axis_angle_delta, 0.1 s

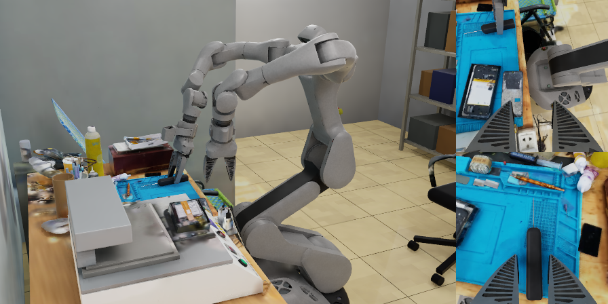R 543 -124 29, 30 5 -95, 15 -99 -1, 58. L 449 177 134, -4 -31 -95, -99 11 1, 76. Camera 952 1694 814, -31 -89 -34, -94 33 0

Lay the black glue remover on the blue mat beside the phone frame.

right position: 0.2 -0.1 -0.1; rotation: -0.51 -0.63 0.58 0.8; gripper: 2.2
left position: 0.0 0.0 0.0; rotation: 0.38 0.51 0.78 0.1
